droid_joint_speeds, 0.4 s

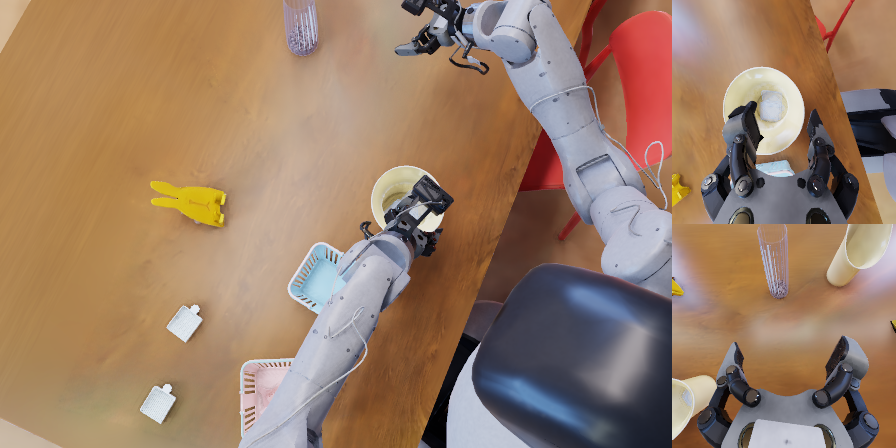R joints -66 -57 111 -85 -54 -29 61, 539 -484 223, 78 13 -61, 17 -99 0, 121. L joints 15 -80 5 -91 29 -12 -37, 298 -192 174, -4 -68 -73, -99 10 -3, 64. Camera 288 103 1368, 11 -16 -98, -81 -59 0

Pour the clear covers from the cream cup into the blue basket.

[0.00, 0.00, 0.00, 0.00, 0.00, 0.00, 0.00, 0.00, 0.02, -0.09, 0.03, 0.04, 0.04, 0.05, -0.01, 0.45]
